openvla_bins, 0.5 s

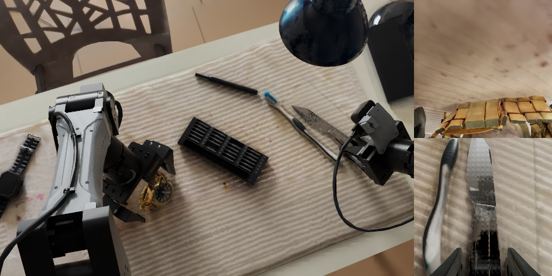R 275 13 847, -50 -16 85, 66 -71 26, 37. L -96 101 813, 42 53 73, 52 -81 29, 98. Camera 824, 0 -32 -95

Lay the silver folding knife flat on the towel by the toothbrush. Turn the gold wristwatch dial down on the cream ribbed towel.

129 128 128 128 129 128 28 128 128 128 128 128 128 188
